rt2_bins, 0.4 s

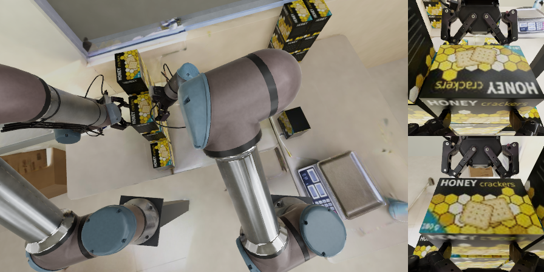R 467 265 335, -13 62 -77, 98 21 0, 88. L 445 369 336, 12 -62 -77, -98 -20 0, 88. Camera 83 1 1175, 29 4 -96, -1 -100 -4

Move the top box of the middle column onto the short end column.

0 128 128 128 128 128 128 0 128 128 128 128 128 128 0
